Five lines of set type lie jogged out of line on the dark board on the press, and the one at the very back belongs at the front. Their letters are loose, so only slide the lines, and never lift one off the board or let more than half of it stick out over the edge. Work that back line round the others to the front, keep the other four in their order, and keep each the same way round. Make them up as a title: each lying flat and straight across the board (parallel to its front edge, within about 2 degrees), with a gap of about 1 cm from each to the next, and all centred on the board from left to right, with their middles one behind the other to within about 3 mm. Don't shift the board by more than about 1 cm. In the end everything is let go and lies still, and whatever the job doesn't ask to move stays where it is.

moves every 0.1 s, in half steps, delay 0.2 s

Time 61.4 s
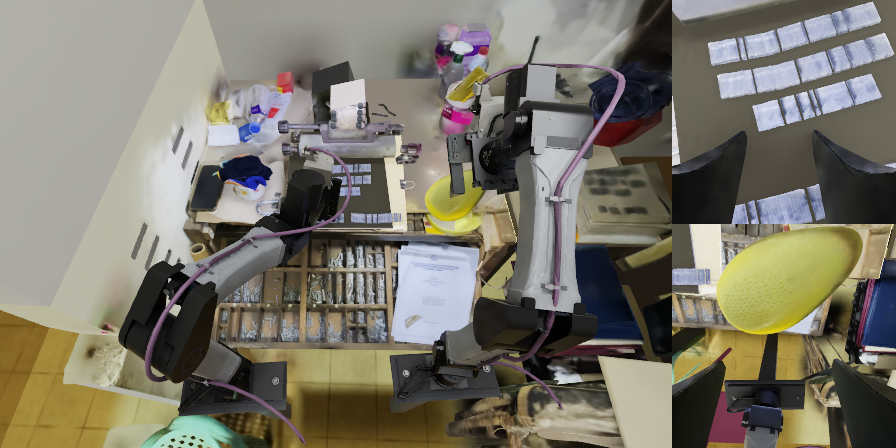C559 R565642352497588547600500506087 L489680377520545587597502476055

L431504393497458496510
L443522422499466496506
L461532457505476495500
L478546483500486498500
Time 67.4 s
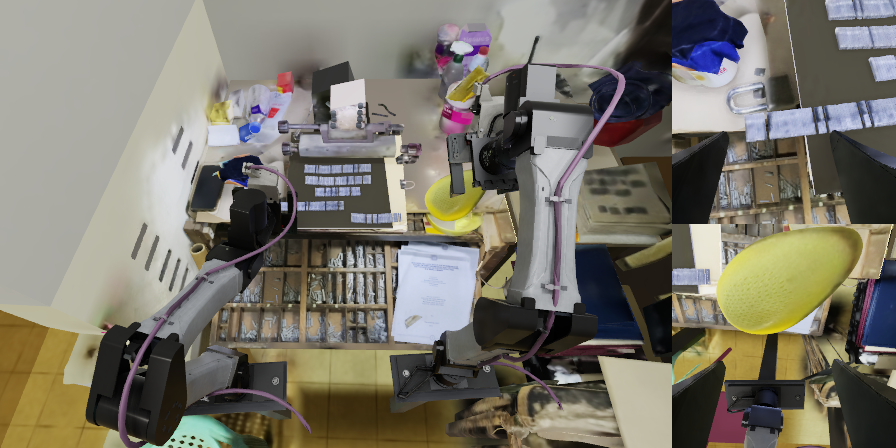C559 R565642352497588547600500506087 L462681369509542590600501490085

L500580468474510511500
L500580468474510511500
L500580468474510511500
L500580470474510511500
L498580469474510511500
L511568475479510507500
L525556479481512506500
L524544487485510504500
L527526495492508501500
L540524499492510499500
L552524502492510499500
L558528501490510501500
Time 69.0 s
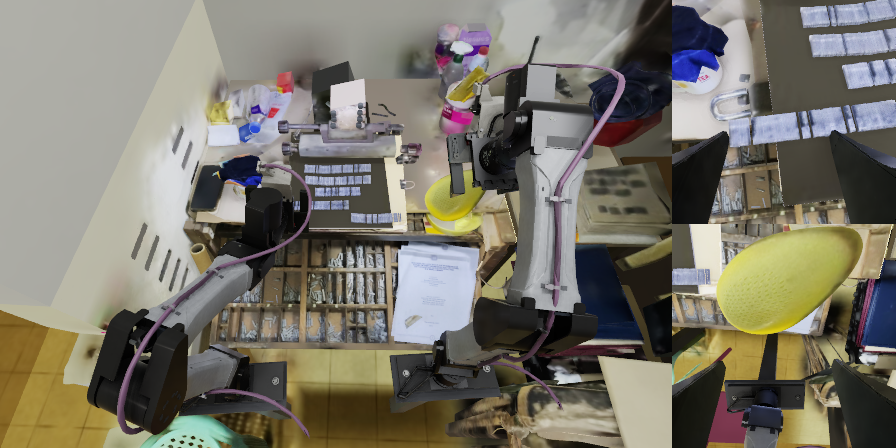C559 R565642352497588547600500506087 L469681370509541591599502489084

L550548486482514502500
L545558479479518503500
L548568472475520503500
L542568473475520503500
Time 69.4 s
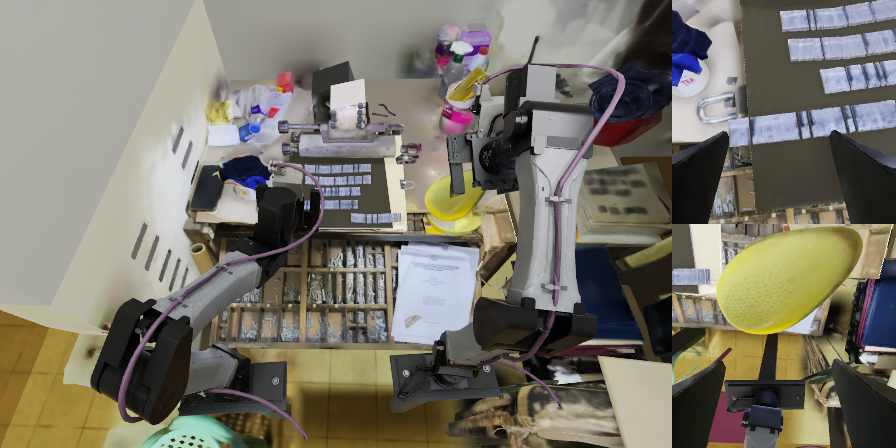C559 R565642352497588547600500506087 L474681371510541591599502489084

L540566473477520503500
L537560474477520503500
L537562474477520503500
L537560474480520501500
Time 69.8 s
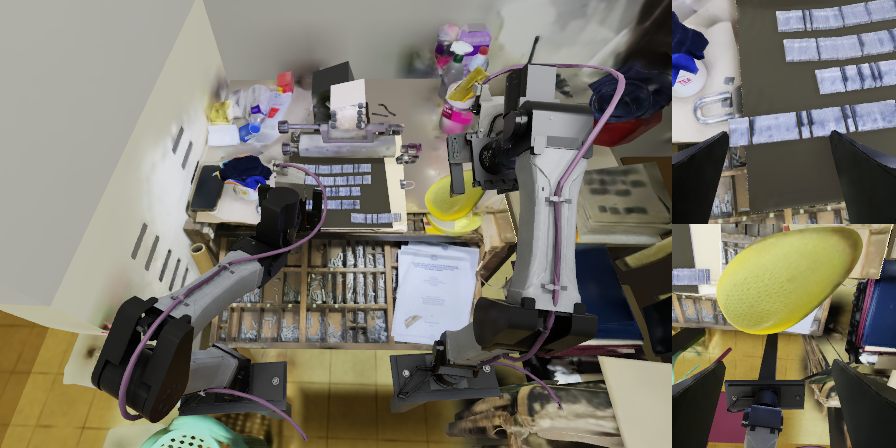C559 R565642352497588547600500506087 L475681371509541591599502489084

L537562474479520503500
L536564472477520503500
L536566472477520503500
L525552481480518501500
L516542488482514500500
L517532492486512500500
L519522496490508499500
L531524494490508501500
L545526494490508503500
L557526493490508503500
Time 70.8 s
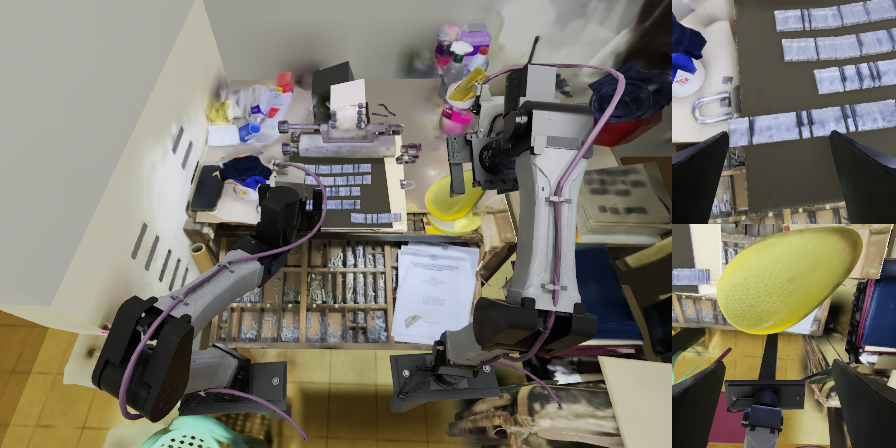C559 R565642352497588547600500506087 L475681371510542590599501489084

L562528492490510501500
L552538486486512500500
L545548481482514502500
L543558477479518503500
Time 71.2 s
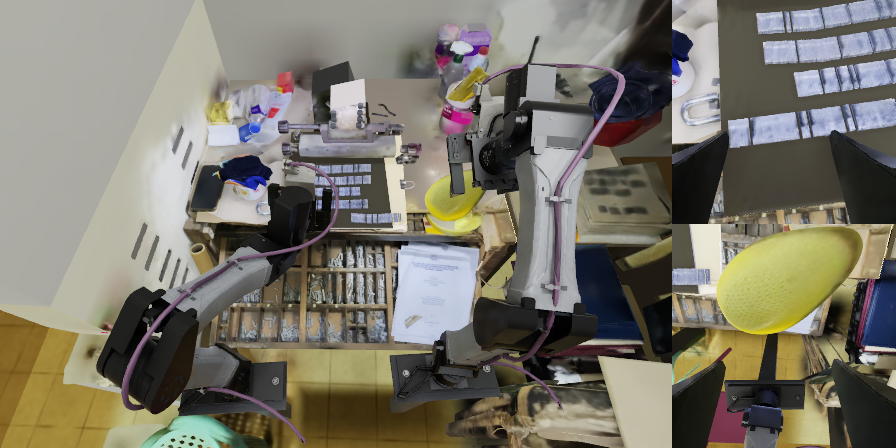C559 R565642352497588547600500506087 L481681371510542590599502488084

L548568472477522505500
L544566471477522505500
L540566471477520505500
L538566470477520503500
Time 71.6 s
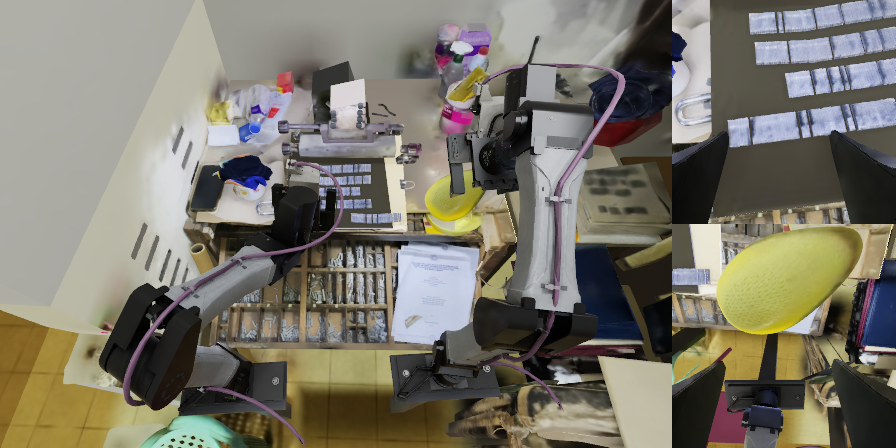C559 R565642352497588547600500506087 L483681371510542590599501489084

L538566472477520503500
L538566472477522505500
L536566472477522505500
L536566472477522505500
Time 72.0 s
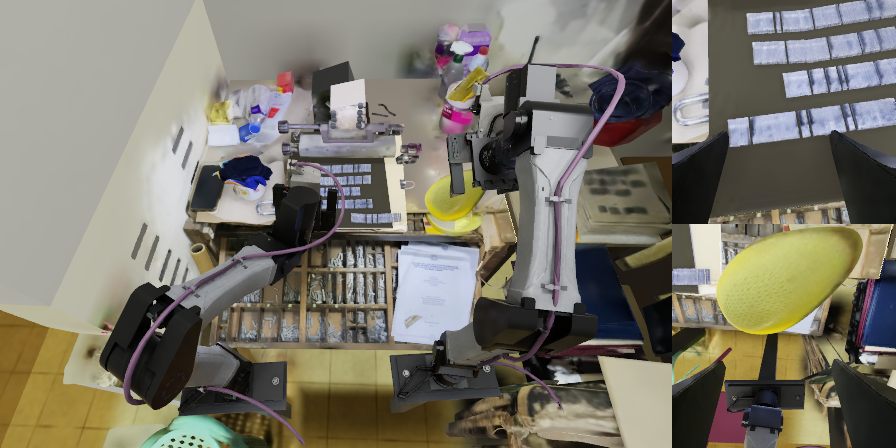C559 R565642352497588547600500506087 L483681370510542590599501489084

L536566472477522505500
L541562477479524505500
L546560484481526506500
L548560486479524505500
L548560486481520506500
L540560483481518506500
L533560480481518506500
L529560479481518506500
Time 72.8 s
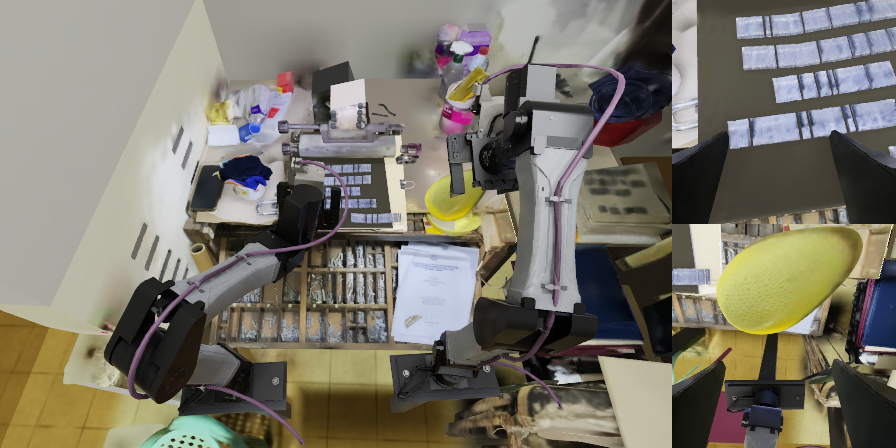C559 R565642352497588547600500506087 L485682372511542590599501487084

L529560479481518506500
L529560479481518506500
L529560479481518506500
L529560479481518506500
L529560479479518505500
L524560483481514508500
L522558489481512508500
L520558488481512508500
L520558486483512508500
L518558484483512508500
